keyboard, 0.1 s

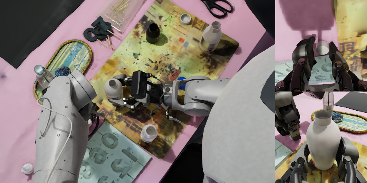R -72 934 315, -99 11 10, 10 0 99, 54. L -148 971 233, 0 100 0, 76 0 65, 25. Camera 988, 0 95 32, 100 0 0

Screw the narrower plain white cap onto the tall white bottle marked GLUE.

R> x40 L> f1 x25
